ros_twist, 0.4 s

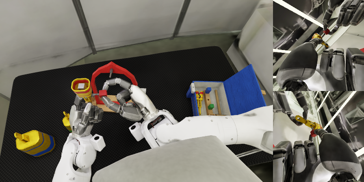R 415 84 345, 21 95 25, -98 21 1, 14, tips -41 -84 196, -37 -104 196, -20 -77 99, -1 -80 93, 17 -86 82. L 422 132 310, 2 -59 81, 99 -12 -11, 15, tips -42 85 193, -42 109 195, -21 76 101, -1 78 95, 16 83 83. Camera 176 45 780, 46 -11 -88, -23 -97 0

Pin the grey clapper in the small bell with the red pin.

right_twist: {linear: {x: 0.006, y: 0.032, z: -0.003}, angular: {x: -0.02, y: 0.01, z: -0.01}}
right_gripper: {position: 0.000}
right_thumb: {thumb_x: 0.000, thumb_y: 0.000, thumb_z: 0.000}
right_index: {index_x: 0.000, index_y: 0.000, index_z: 0.000}
right_middle: {middle_x: 0.000, middle_y: 0.000, middle_z: 0.000}
right_ring: {ring_x: 0.000, ring_y: 0.000, ring_z: 0.000}
right_little: {little_x: 0.000, little_y: 0.000, little_z: 0.000}
left_twist: {linear: {x: 0.000, y: 0.000, z: 0.000}, angular: {x: 0.00, y: 0.00, z: 0.00}}
left_gripper: {position: 0.000}
left_thumb: {thumb_x: 0.000, thumb_y: 0.000, thumb_z: 0.000}
left_index: {index_x: 0.000, index_y: 0.000, index_z: 0.000}
left_middle: {middle_x: 0.000, middle_y: 0.000, middle_z: 0.000}
left_ring: {ring_x: 0.000, ring_y: 0.000, ring_z: 0.000}
left_little: {little_x: 0.000, little_y: 0.000, little_z: 0.000}
